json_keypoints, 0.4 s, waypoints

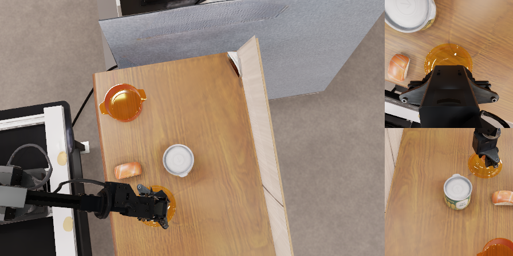R 283 -60 57, 0 -1 -100, 46 -89 1, 22. Camera 364 -52 915, 2 17 -99, 99 -12 0
{"arm": {"points": [282.8, -58.3, 177.1, 273.4, -40.8, 56.8, 292.9, -78.5, 57.3]}}

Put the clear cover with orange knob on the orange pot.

{"arm": {"points": [273.5, -17.8, 212.3, 269.2, -10.0, 92.2, 279.0, -27.4, 92.4]}}
